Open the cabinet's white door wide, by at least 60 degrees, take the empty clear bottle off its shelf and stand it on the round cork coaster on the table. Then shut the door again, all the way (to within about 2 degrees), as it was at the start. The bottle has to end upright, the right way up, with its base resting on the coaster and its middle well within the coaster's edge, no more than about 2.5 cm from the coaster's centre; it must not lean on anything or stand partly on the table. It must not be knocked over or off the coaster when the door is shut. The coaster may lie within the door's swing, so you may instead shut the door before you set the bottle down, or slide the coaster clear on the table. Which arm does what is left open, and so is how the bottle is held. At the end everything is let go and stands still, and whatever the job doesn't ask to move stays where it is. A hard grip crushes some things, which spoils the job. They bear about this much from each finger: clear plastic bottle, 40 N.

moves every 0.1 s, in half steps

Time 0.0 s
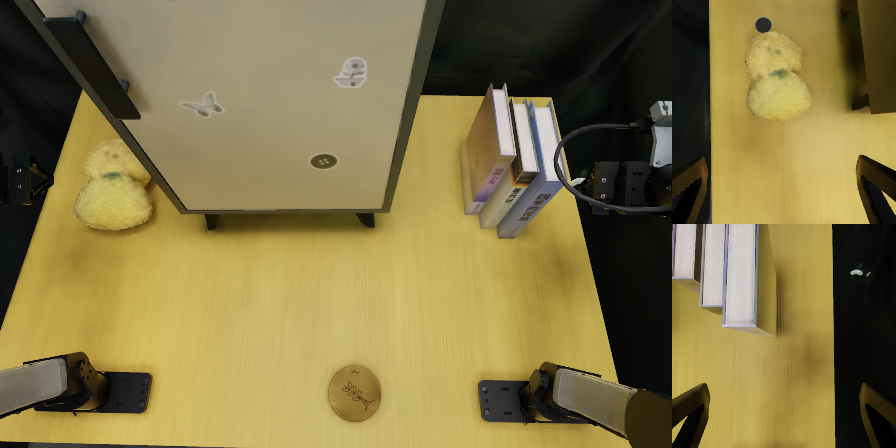C565 R604638326499588547600502499098 L384638330504587548600499495098

L498486514512498502500
L498470529523498503500
L510440539543498505486
L523414541560500507486
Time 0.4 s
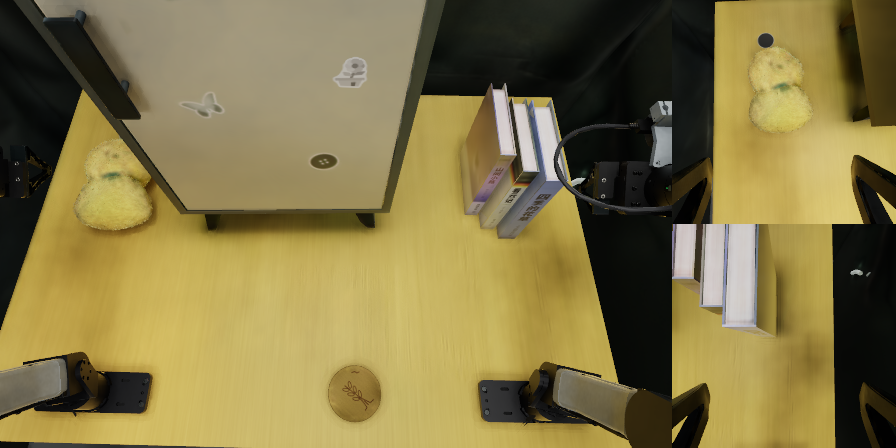C565 R604638326499588547600502499098 L385635334503583556600500494088

L551388530572508505480
L568370522579512502486
L584364509580520495481
L593366500577524490488
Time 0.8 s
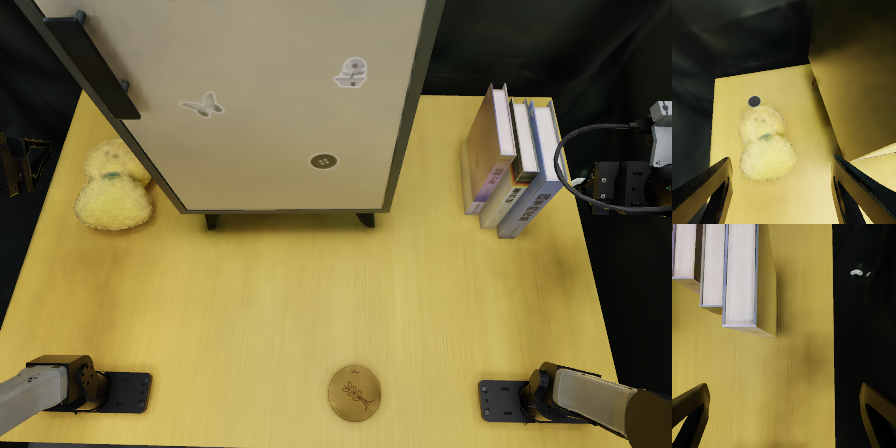C565 R604638326499588547600502499098 L398620335511559580598505482063

L598366483574526482486
L601364470571530477491
L595364451566532471493
L589362437563534466500
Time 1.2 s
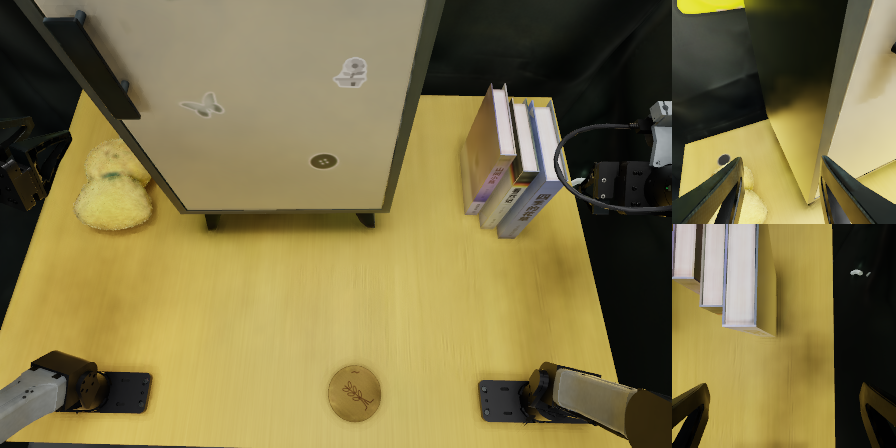C565 R604638326499588547600502499098 L417605329534532588593504462050

L578378427555534465500
L567394423547534466500
L545420438534524472500
L527440455523516478500
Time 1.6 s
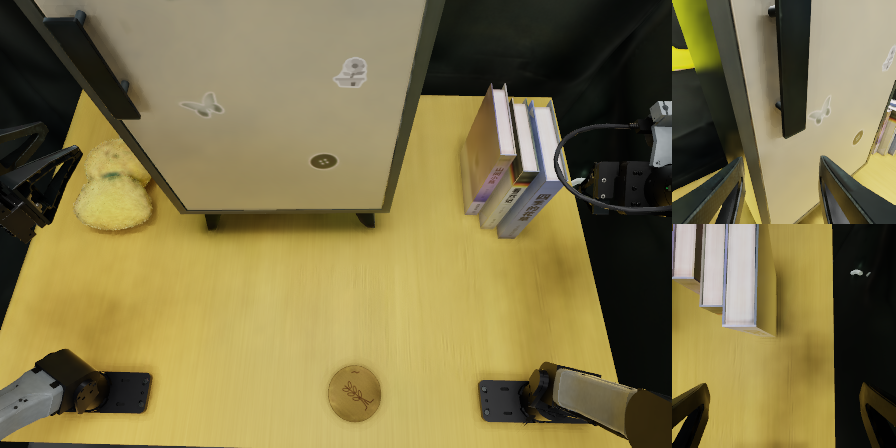C565 R604638326499588547600502499098 L429594317555510583583502444049

L507456479516506483500
L496468490510500488500
L493476497509498491500
L495476495509498491500
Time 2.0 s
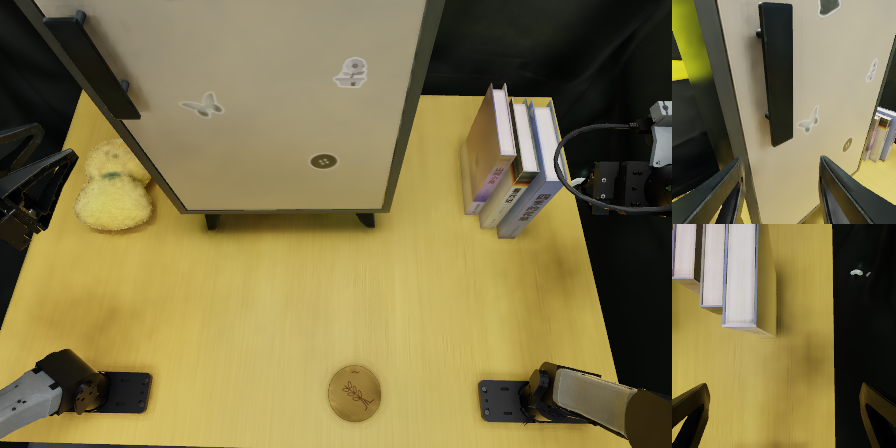C565 R604638326499588547600502499098 L430591315558506582582502442049

L493476495509498491500
L493476495507498491500
L493478495507498493500
L495484497505498493500
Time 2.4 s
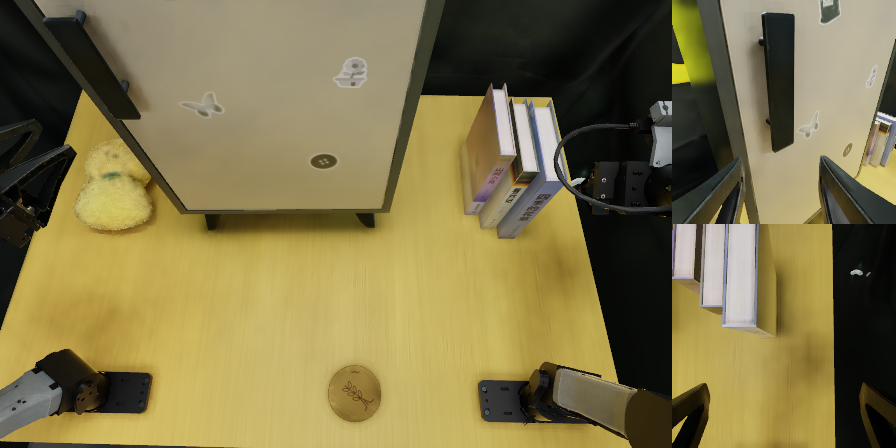C565 R604638326499588547600502499098 L430590315557503582582501443049

L495488497
L498496498
hold
L502504500
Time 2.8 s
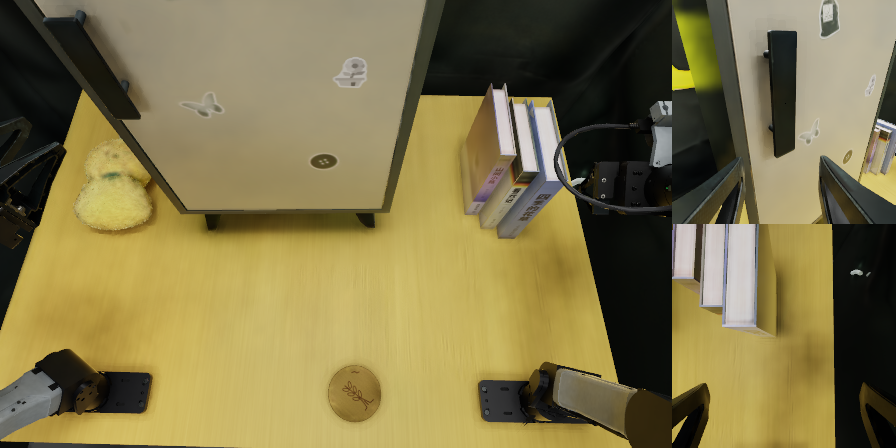C565 R604638326499588547600502499098 L429588314557500582582500443049

L502504502
L502506502
L502504502
L502504502
hold
hold
L500504502
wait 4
L508494511
L515484520504500499500
L535478541
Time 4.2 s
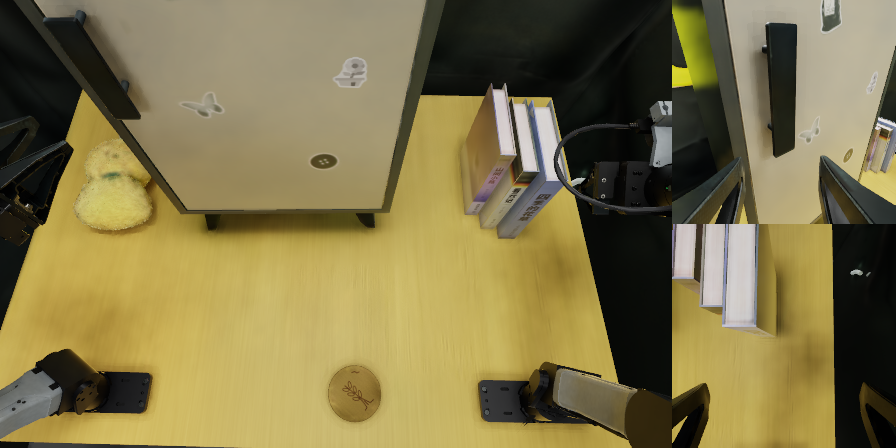C565 R604638326499588547600502499098 L431589316557502582582500443049

L547466555506502497500
L550460563508502497500
L546456560509500494500
L538456547511500494500
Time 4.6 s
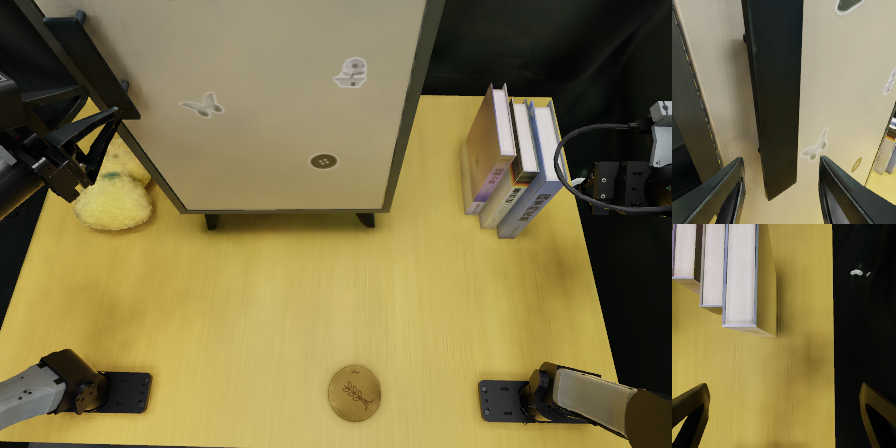C565 R604638326499588547600502499098 L440592329557507582582500443049

L533460539509500494500
L518456524511500494500
L508456515511500492500
L501458504511500494480
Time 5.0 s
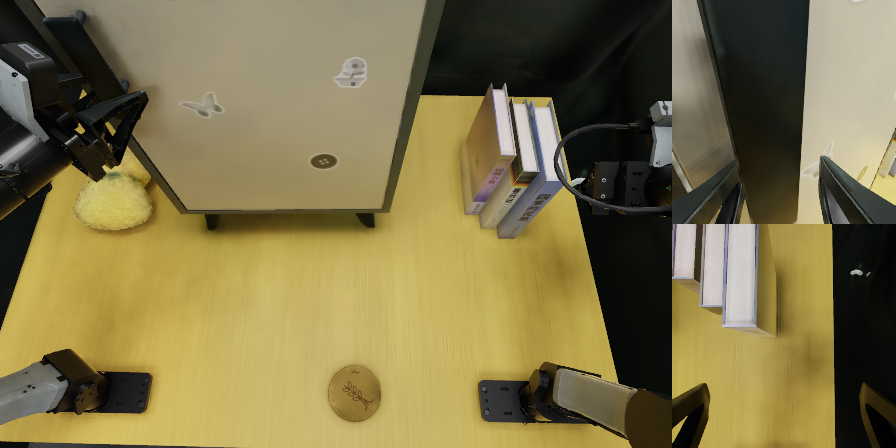C565 R604638326499588547600502499098 L444592334557508581582500442044

L500460500511500494480
L500462498509500494490
L497462496509500494500
L495462497509500494500
